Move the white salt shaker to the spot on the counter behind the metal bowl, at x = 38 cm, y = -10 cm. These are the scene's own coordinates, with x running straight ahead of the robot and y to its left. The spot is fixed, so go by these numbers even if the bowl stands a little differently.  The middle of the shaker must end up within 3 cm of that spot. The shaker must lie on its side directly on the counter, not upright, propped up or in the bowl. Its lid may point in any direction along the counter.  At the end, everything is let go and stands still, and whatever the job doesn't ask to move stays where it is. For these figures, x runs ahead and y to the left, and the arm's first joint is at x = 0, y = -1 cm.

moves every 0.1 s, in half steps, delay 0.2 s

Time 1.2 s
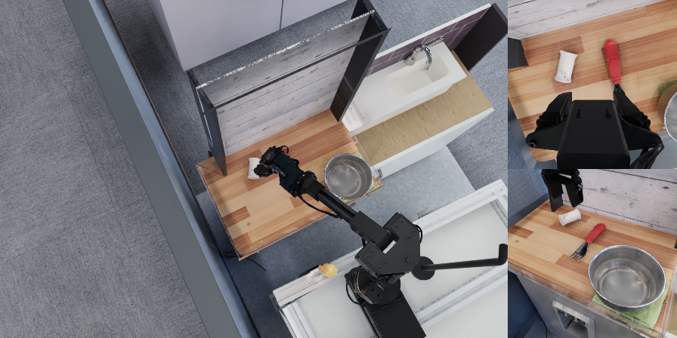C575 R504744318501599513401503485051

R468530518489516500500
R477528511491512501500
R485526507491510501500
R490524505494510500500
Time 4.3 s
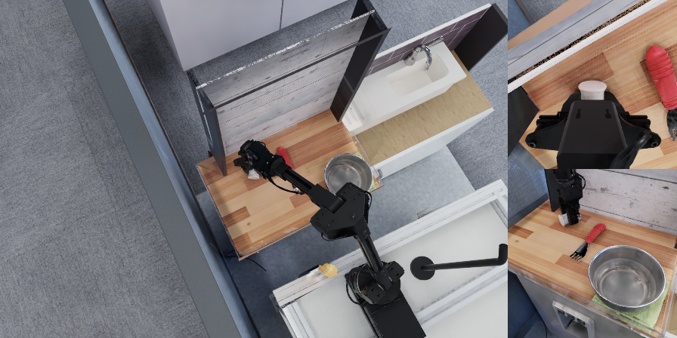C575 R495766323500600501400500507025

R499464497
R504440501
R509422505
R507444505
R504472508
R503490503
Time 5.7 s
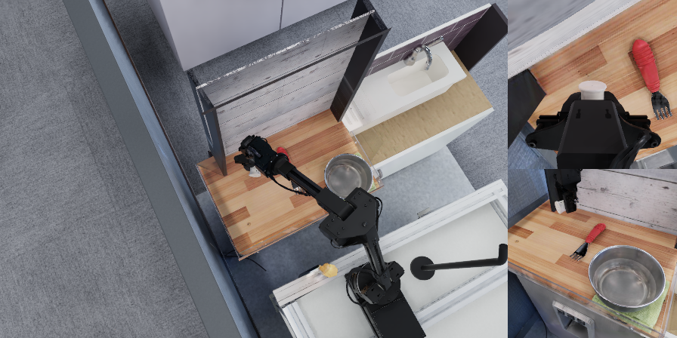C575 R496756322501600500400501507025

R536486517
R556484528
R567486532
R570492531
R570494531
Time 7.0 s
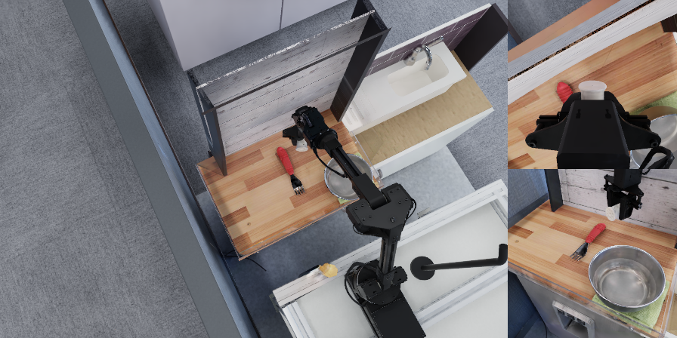C575 R528751338502600501400502504025

R560532528
R551538524
R534532517
R522532510
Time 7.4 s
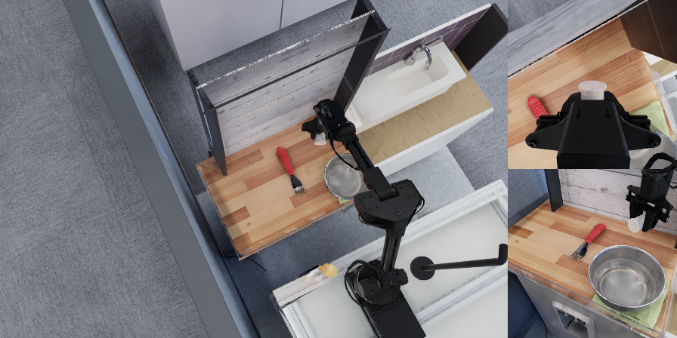C575 R539756342502600500400502505025

R513534507
R509534505
R508526503
R505522504
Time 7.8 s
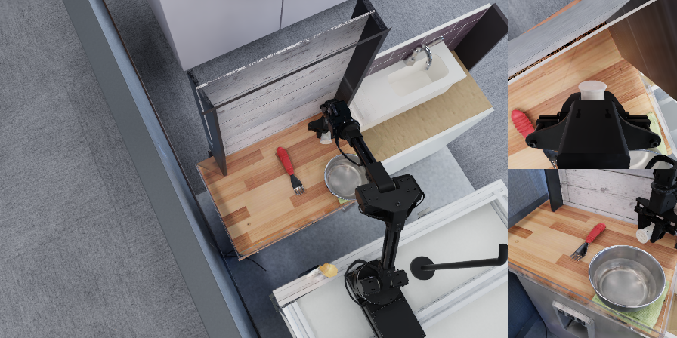C575 R541760344502600501400502505025

R504522501
R504522499
R504520501
R502520501
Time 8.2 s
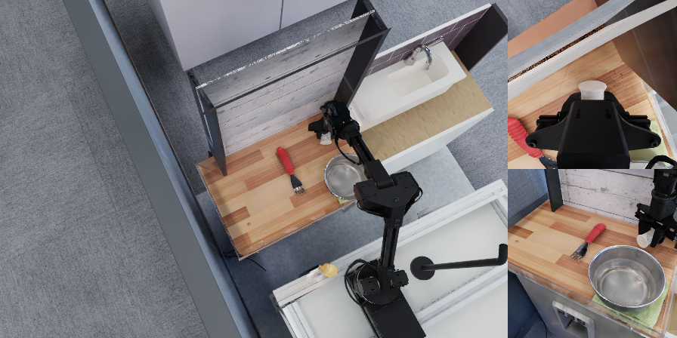C575 R542763345502600501400502505025

R502520501
R503516499
R503510499
R503508499
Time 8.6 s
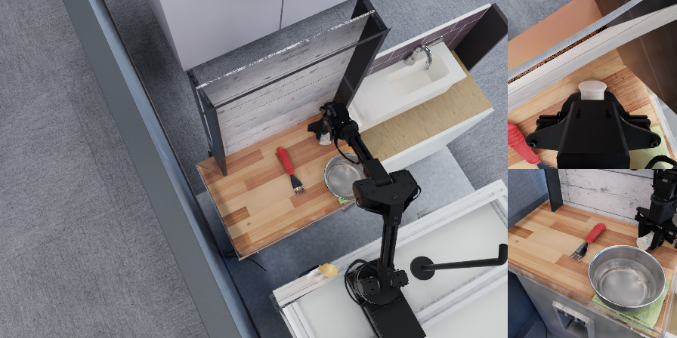C575 R542765345502600501400502505025

R503508499
R503508499
R502506501
R503506499
hold
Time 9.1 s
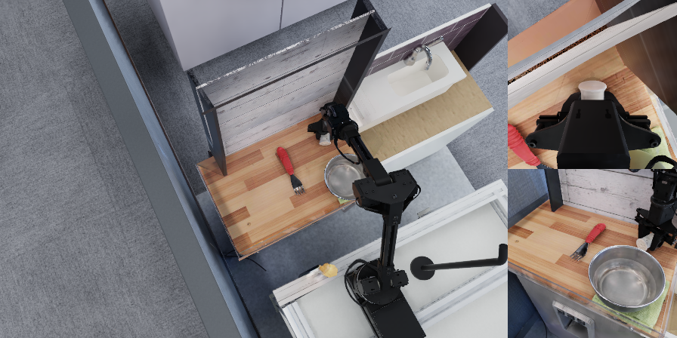C575 R542766345501600501400501506025

hold
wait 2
R500500500500500500517
R500500500500500500517
R500500500500500500514
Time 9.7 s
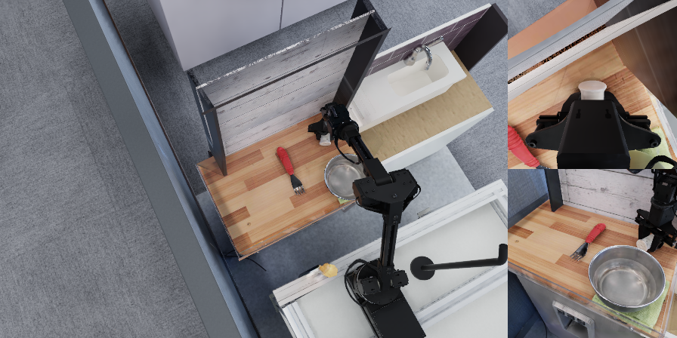C575 R542766345501600501400501506026

hold
hold
hold
hold
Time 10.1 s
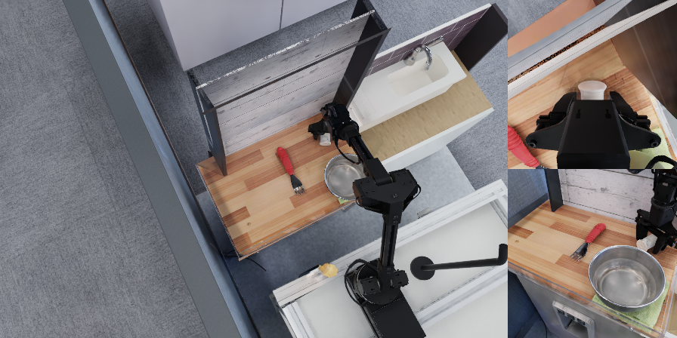C575 R542766345501600501400501506040

R500482500
R500464500
R501436498500500500511
R499412497500500500511
R500404487502500501506
R501404479
R502440484
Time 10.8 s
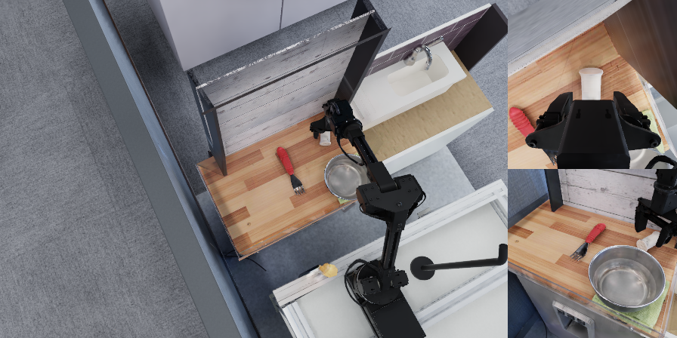C575 R542754343501600499400501506050

R499472496
R499492497
R501498496
R501496496
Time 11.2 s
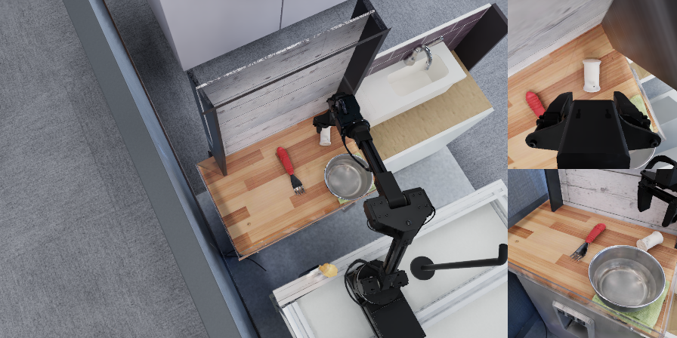C575 R542745342501600503400500506050

R499496496
R501496496
hold
hold
hold
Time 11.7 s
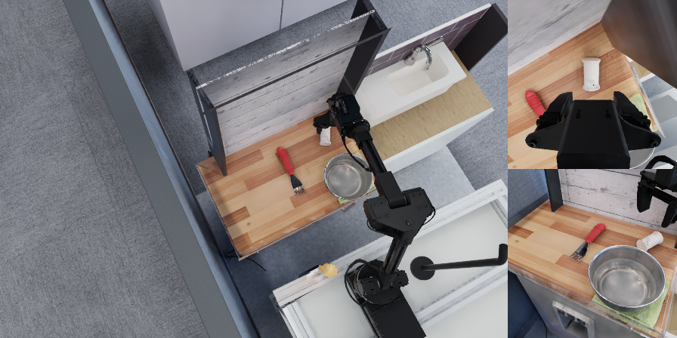C575 R542745342501600501400501506050

hold
hold
hold
hold
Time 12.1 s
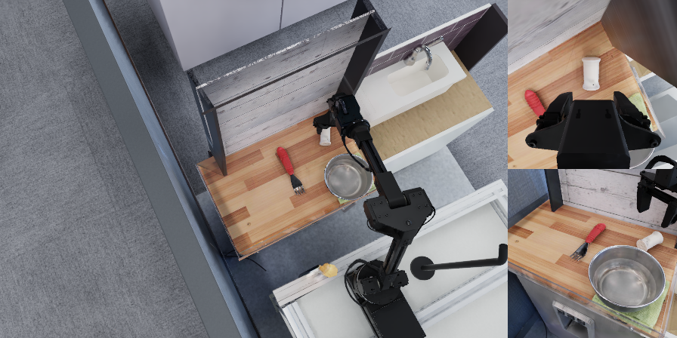C575 R542746342501600501400501506050

hold
hold
hold
hold
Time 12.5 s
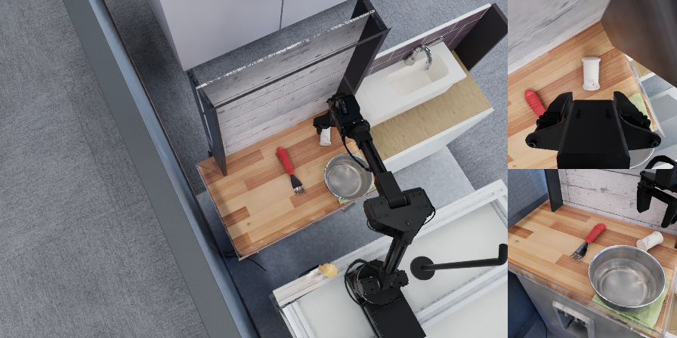C575 R542746342501600501400501506050

hold
hold
hold
hold
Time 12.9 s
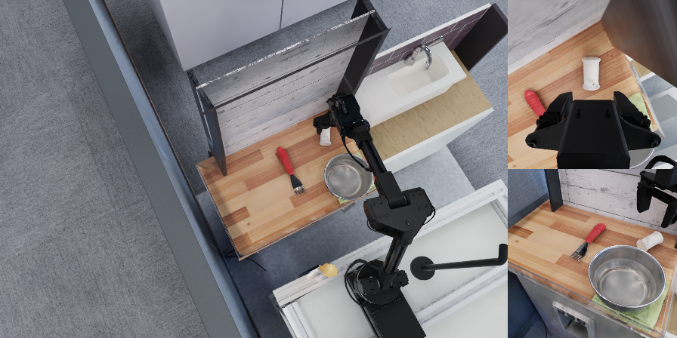C575 R542746342501600501400501506050

done
